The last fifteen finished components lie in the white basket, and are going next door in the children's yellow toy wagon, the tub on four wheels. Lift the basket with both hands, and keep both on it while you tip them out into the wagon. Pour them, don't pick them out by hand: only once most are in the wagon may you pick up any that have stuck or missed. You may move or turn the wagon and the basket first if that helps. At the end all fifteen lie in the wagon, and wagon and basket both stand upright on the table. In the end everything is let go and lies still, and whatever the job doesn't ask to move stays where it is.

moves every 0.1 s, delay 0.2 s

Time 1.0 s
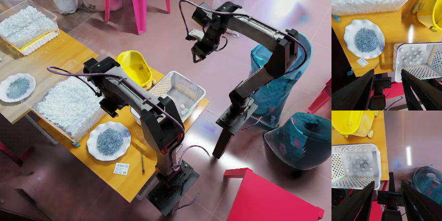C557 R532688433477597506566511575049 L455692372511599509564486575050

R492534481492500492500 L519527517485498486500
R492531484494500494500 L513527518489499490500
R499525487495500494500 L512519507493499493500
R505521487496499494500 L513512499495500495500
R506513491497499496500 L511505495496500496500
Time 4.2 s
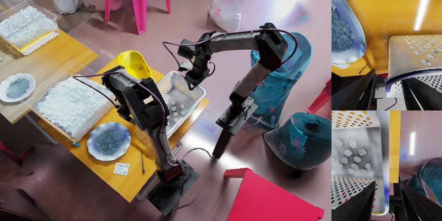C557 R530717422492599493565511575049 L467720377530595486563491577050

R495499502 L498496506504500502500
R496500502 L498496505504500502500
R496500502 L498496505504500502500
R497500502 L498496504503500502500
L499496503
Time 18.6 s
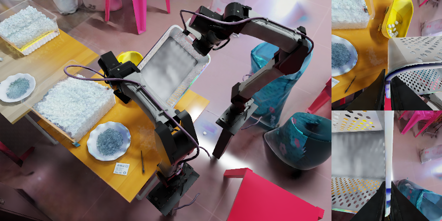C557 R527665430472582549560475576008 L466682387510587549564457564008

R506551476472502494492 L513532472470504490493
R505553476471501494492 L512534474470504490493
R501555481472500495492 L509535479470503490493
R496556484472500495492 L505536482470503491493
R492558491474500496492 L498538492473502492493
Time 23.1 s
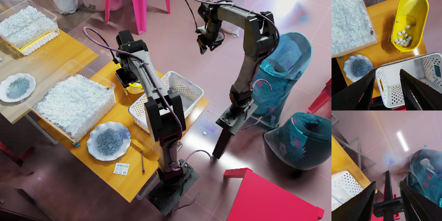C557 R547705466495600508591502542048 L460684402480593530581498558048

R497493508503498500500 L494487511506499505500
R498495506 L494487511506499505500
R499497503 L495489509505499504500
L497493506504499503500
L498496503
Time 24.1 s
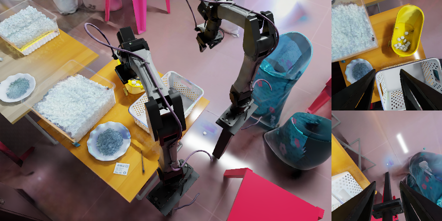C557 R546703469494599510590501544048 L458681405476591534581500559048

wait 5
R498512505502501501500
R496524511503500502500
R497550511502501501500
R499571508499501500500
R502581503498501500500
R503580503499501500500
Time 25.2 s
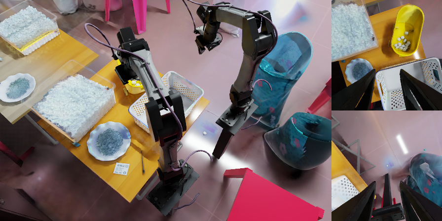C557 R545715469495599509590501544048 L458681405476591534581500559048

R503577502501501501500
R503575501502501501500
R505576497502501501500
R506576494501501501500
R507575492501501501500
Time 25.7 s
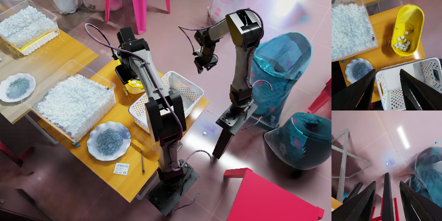C557 R548748466498600501591501542048 L458681405476591534581500559048

R508575490501500501500
R509573487501500501500
R509573484501500501500
R509572482500501500500
R510571481500501500500
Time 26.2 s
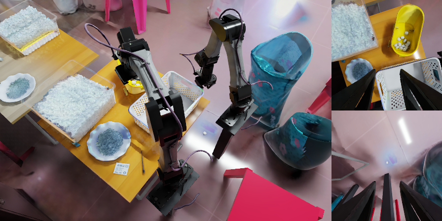C557 R553780458501600495591501541048 L458681405476591534581500559048

R510571481499501500500
R509570482499501500500
R510570481499501500500
R511569477498501499500
R513569472496501498500
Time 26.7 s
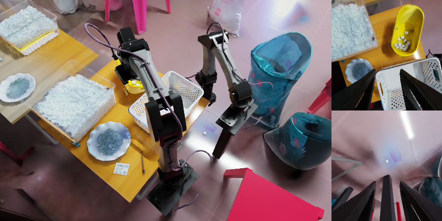C557 R558810448504599488591501541048 L458681405476591534581500559048

R514568469494501497500
R513561469493502497500
R512553471493502497500
R510541476494501497500
R510533477494501497500
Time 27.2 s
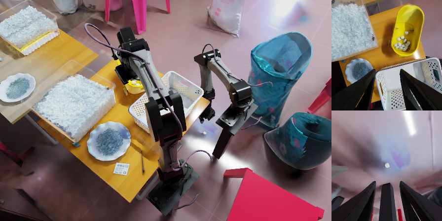C557 R561840440506599485591501541048 L458681405476591534581500559048

R509523479494501498500
R509517480495501498500
R508508480495501498500
R508502481495501498500
R507498482494501498500
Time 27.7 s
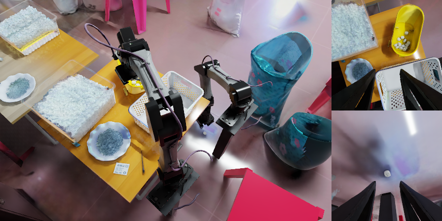C557 R562851439506599485591501541048 L458681405476591534581500559048

R507498483495501498500
R507498483495501498500
R507497482495501498500
R507497483495501498500
R506498485495501498500
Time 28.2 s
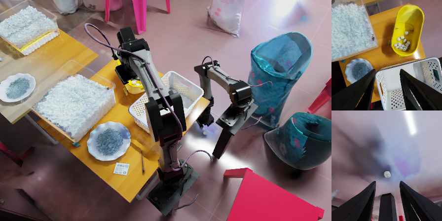C557 R562851438506599484591501541048 L458681405476591534581500559048

R503499491497501499500
R501500497
hold
hold
hold
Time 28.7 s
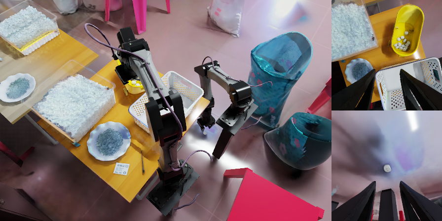C557 R564851435508598480592501540048 L458681405476591534581500559048

R508500503501496498526
R517501505502491496526
R522502507504484493529
R524503507505478490516
R523508507506475489508
R523511509507474489500
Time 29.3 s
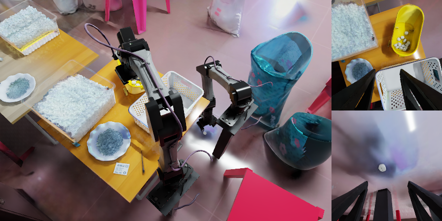C557 R569851435514597482588496547088 L458681405476591534581500559048

R518516511506480492500
R513518514505486495500
R506517517505492498500
R502514516505495499500
R501508512504496499500
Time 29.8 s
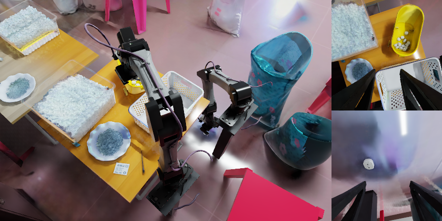C557 R576857435526596489576487563088 L458681405476591534581500559048

R500504509503496499500
R500501507502497499500
R500501507502497499500
R500501507502498499500
R500501507502498499500
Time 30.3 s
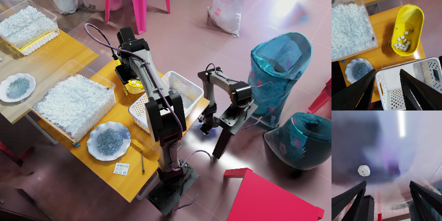C557 R576859436526596490576486564088 L458681405476591534581500559049

R500501505
R500501502
hold
hold
hold
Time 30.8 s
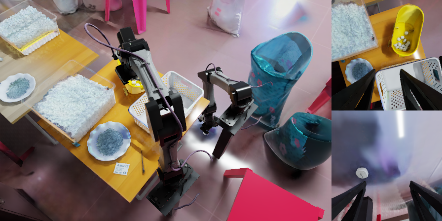C557 R576859438527596492575484565088 L458681405476591534581500559049

hold
R498501502501499501500
R497502504
R495502506502498501500
R493503507502498501500
R492502507502497501500
R491503509502497501500
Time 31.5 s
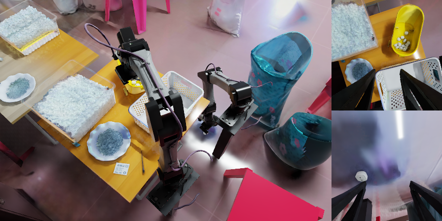C557 R575859440527596495574483566088 L458681405476591534581500559049

R489503511503497502500
R487502514503497503500
R484502517504497504500
R482502521506497504500
R479502525507498505500
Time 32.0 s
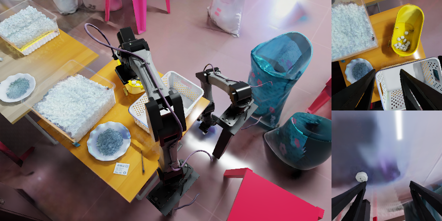C557 R574859441529596496570482569088 L458681405476591534581500559049

R477502527508498506500
R475502530508499507500
R473502533510499508500
R473502534510500509500
R472502536511500510500
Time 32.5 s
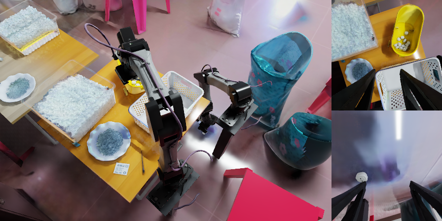C557 R573859442531595496566481573088 L458681405476591534581500559049

R473502535511501510500
R473502535511501510500
R473502535511502510500
R473502535511502510500
R474502535511502511500
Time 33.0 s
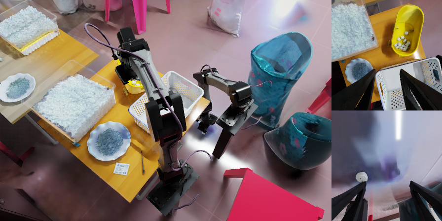C557 R573859442532595496565481574088 L458681405476591534581500559049

R474502535511502511500
R474502535511502511500
R474502534511502511500
R474502535511502511500
R474502534511502511500
R474502535511502510500
R474502534511502510500
R474502534511502510500
R500500500500500500500
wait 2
R497501503
R499500500502504502500
R502499497502507502500
R503500495503509503500
R503500493503512504500
R503501494503513504500
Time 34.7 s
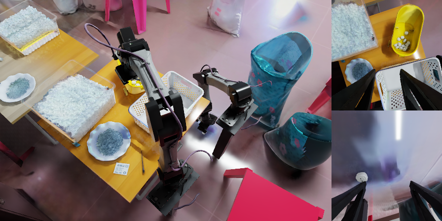C557 R573859442531595497566481573088 L458681405476591534581500559049

R502502494503514504500
R500502496502510503500
R499502497502508503500
R498502497501506502500
R498502498501505502500
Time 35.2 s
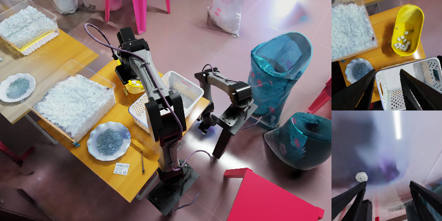C557 R574859440529596496573480566088 L458681405476591534581500559049

R498502498501504502500
R498502498501504503500
R498502498501503502500
R499502499501502502500
R499502499
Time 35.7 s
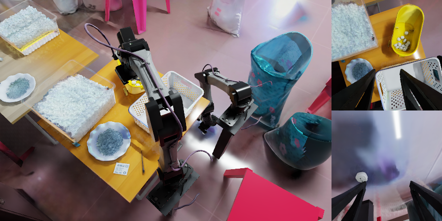C557 R574859440529596496575480563088 L458681405476591534581500559049

R499501499
R499501499
R499501499
R499501499
R499501499
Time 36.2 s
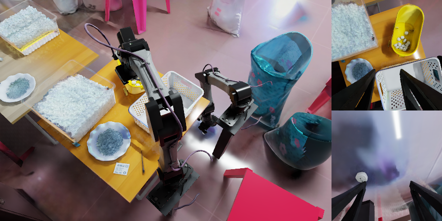C557 R574859440528596497576480562088 L458681405476591534581500559049

R498501500
R497500502
R495500505500499501500
R494500507501499501500
R492499509502499501500
R490499511502499501500
R487499515503498502500
R484499519504498502500
R482498522505498503500
R478498526507498503500
R475498530508499504500
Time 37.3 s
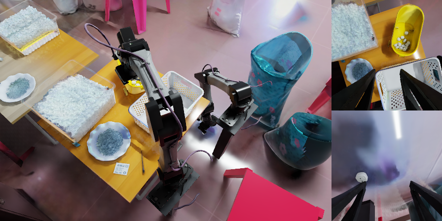C557 R573859440529596496575480563088 L458681405476591534581500559049

R472498535509499505500
R469498539510499507500
R466498543511499508500
R463498547512500509500
R460498551514500510500
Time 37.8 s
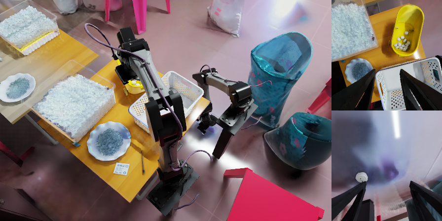C557 R572859440532595497573478565088 L458681405476591534581500559049

R458498554515500511500
R456497557516500512500
R456497559517500513500
R455497560517501514500
R456497560517501514500
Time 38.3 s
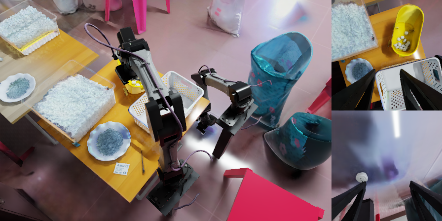C557 R571859441534594496571477566088 L458681405476591534581500559049

R456497560517501514500
R456497560518501514500
R456497560518501514500
R456497559518501514500
R456497560518501514500
R457497560518501514500
R457497559518501514500
R457497559518501514500
R457497560518501513500
R457497559518501513500
R457497559518501513500
R457497559518501514500
R500500500500500500500
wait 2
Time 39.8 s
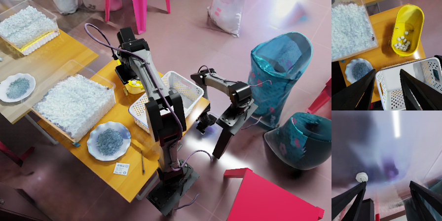C557 R571859441534594496571478567088 L458681405476591534581500559049

R498500502
R498500503
R497500504
R495500506501499501500
R493500507
R491499510503498502500
R488499513503498502500
R486499515504497502500
R483498518504497503500
R481498521505497503500
R479497524506497504500
R477497527506497504500
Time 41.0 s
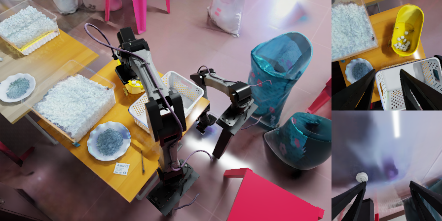C557 R571858441534594496570477568088 L458681405476591534581500559049

R475496529507497505500
R473496532508497505500
R472496534508497506500
R471495536509497506500
R470495538509498507500
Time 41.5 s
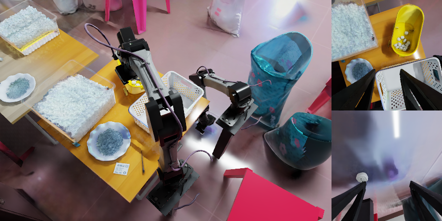C557 R569858441535594497568477570088 L458681405476591534581500559049

R471495537509498507500
R471495537509498507500
R471495537509498507500
R472495537509499507500
R472495537509499507500
R472495537509499507500
R472495537509499507500
R472495537509499507500
R472495537509499507500
R472495537509499507500
R472495537509499507500
R472495537509499507500
R472495537509499507500
R500500500500500500500
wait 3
R495498508502500501500
R491496514503500502500
R487494521504500503500
R483492528505500503500
R479490535507500504500
R475487541508500505500
R472484547509500505500
R468481554510500506500
R468482547512514507500
R471484536512529508500
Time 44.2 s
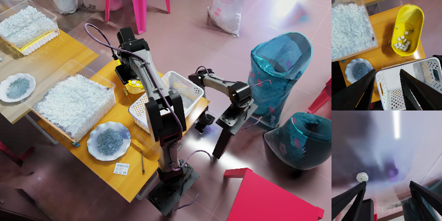C557 R566858443532595498569478569088 L458681405476591534581500559049

R475486520512548509500
R478487508511561511500
R479488502510571512500
R477489502511576513500
R474491508512575513500
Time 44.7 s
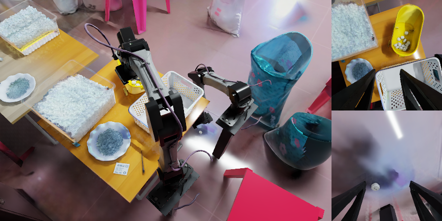C557 R560858443519598495596483521088 L458681405476591534581500559049

R472492512513573513500
R474494514512565511500
R477496513510557510500
R483497513508538506500
R490496511505522503500
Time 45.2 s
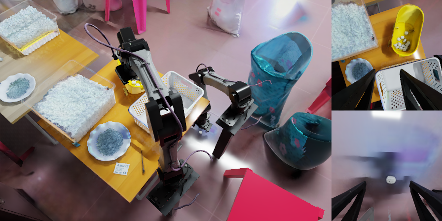C557 R554858440500600497580499440088 L458681405476591534581500559049

R495495510503511500500
R497494510502505498500
R498494510502502497500
R499494509501500497500
R499494508501499497500
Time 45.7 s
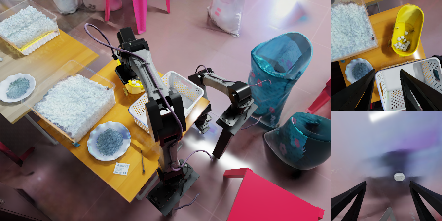C557 R551859440495600501566504425088 L458681405476591534581500559049

R500494509501499497500
R498494510502499497500
R497495511
R497497508
R500499503
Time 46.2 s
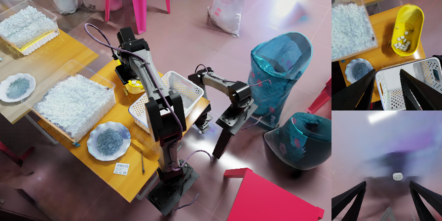C557 R551857442497600502566503425088 L458681405476591534581500559049

R502501498
R502501497
R501501498
R501501498
R501501498
R501501498
R501501498
R501501498
R501501498
R500507495498501500500
R499512493
R500514492
